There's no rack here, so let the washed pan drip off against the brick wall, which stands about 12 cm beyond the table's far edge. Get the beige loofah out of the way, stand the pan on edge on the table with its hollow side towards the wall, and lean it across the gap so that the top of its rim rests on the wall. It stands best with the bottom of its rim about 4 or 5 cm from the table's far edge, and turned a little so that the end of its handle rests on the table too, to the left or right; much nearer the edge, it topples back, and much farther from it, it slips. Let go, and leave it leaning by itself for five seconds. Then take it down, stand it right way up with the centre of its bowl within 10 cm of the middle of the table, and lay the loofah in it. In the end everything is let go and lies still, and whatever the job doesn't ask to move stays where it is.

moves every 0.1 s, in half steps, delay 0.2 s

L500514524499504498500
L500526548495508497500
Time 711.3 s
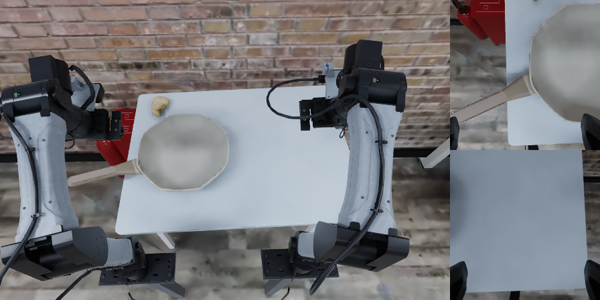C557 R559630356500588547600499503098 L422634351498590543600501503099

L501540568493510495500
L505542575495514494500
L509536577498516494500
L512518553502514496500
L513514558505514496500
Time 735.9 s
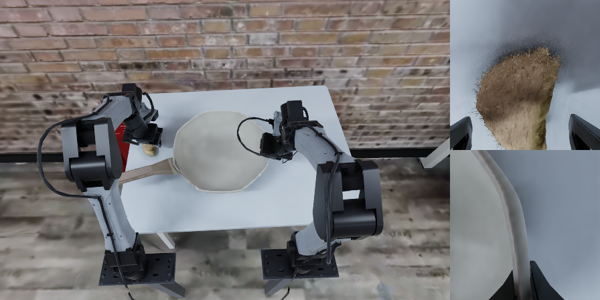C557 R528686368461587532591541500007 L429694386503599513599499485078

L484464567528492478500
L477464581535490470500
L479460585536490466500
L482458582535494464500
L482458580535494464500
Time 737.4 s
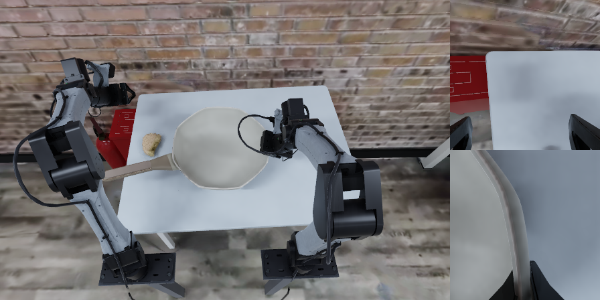C557 R528684369460585533590544496007 L411665417528566570595472488078

R494510511473526524493 L477462531522504473500
R488510513470526526493 L475456529523506472500
R486510512471522525493 L477458528523506475500
R479506516474520528493 L477452523523508475500
R475502517474518531493 L479450518523510475500
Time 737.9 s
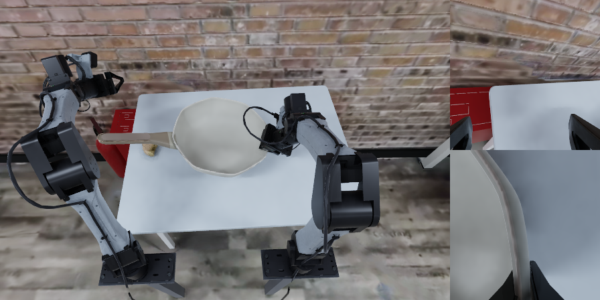C557 R527683373454584529582553477007 L403652422532546583593467482078

R472502517475516529493 L480450517523510475500
R463500519475514532493 L481448509522512473500
R456498520476510534493 L483444504520514472500
R452498521476508534493 L486444502519514473500
R443494520478504535493 L489440496519516476500
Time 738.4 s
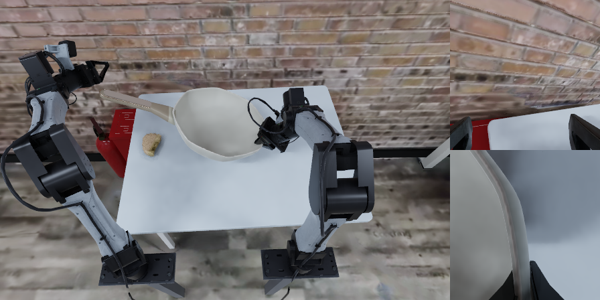C557 R523682377445580526569560461007 L397637423538524589589464472078

R435490520481500536493 L495436491517518474500
R428488521482496537493 L497430487519520476500
R421484521485490537493 L503426482516524476500
R418480524488488537493 L510426478512526474500
R416478523490486538493 L516424476512528474500
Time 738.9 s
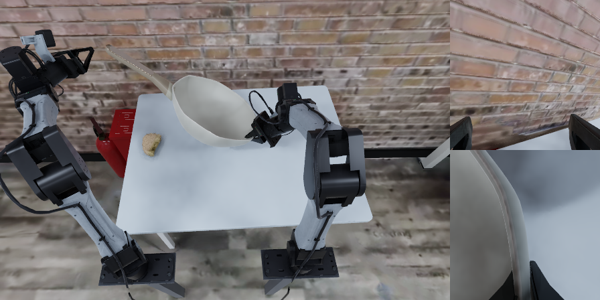C557 R514681382433572519554565446007 L394621421545502589583464459078

R437482513495486528493 L515454484503522479500
R435480511495482528493 L520460483499524477500
R430478514498480528493 L527454479501526480500
R418476516496478532493 L533444474503528479500
R436482506500480527493 L522470486493522480500
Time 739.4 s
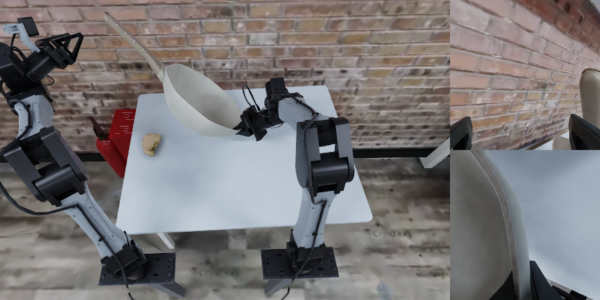C557 R502678386422561512543567440007 L399605415557486581574466442078

R432476507502478527493 L529474488492524478500
R426470509504476529493 L539470484497528481500
R421466513505474530493 L545472485496530480500
R436472506507476526493 L530494501484524479500
R444474503510476523493 L526512512480524477500
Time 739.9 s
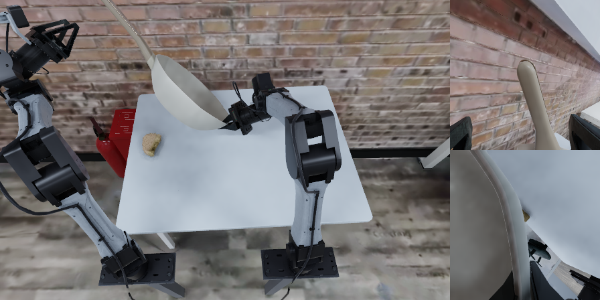C557 R489674388413550502537566435007 L406592406567475570565473429078

R454474505513478521493 L525516513486520483500
R457476508513480518493 L523516514487520485500
R463480503514480517493 L519516515487516488500
R466486501515482514494 L513516518488514489500
R472490501516482512494 L510518518489512491500
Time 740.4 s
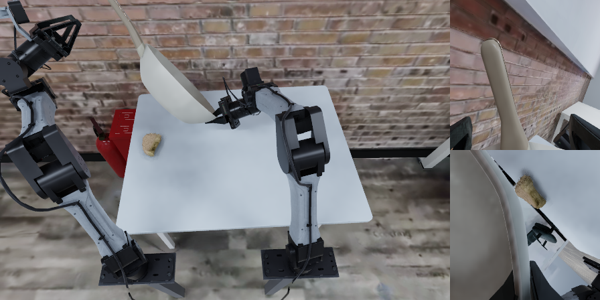C557 R481670390409541495534567434007 L411589403573473563555468423078

R474490501516484512494 L511518519492512491500
R476488503518484511494 L511520519492512491500
R476488503519484513494 L511522519491510492500
R477488504520484511494 L507522520489510491500
R482492500522486510494 L504522523491508492500
